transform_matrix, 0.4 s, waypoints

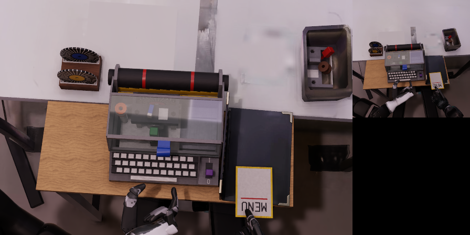R 311 -189 6, 99 7 13, 13 1 -99, 2, tips -28 98 158, -32 127 171, -34 100 113, -51 109 108, -69 116 101. L 336 11 138, 100 -2 -3, -3 -96 -26, 55, tips -11 99 154, -11 178 147, 8 124 97, 22 122 94, 44 125 93. Camera 157 -28 1267, 28 -1 -96, -2 -100 0
right matrix: 0.068 0.125 0.990 0.311 -0.998 0.010 0.067 -0.189 -0.002 -0.992 0.125 0.006; gripper: 0.002; thumb: -0.028 0.098 0.158; index: -0.032 0.127 0.171; middle: -0.034 0.100 0.113; ring: -0.051 0.109 0.108; little: -0.069 0.116 0.101
left matrix: 0.026 -0.030 0.999 0.336 -0.264 -0.964 -0.022 0.011 0.964 -0.263 -0.033 0.138; gripper: 0.055; thumb: -0.011 0.099 0.154; index: -0.011 0.178 0.147; middle: 0.008 0.124 0.097; ring: 0.022 0.122 0.094; little: 0.044 0.125 0.093

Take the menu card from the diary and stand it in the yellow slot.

right matrix: 0.324 0.119 0.939 0.307 -0.946 0.041 0.321 -0.207 0.000 -0.992 0.126 0.007; gripper: 0.000; index: -0.032 0.128 0.171
left matrix: 0.026 -0.029 0.999 0.336 -0.265 -0.964 -0.021 0.011 0.964 -0.264 -0.033 0.138; gripper: 0.059
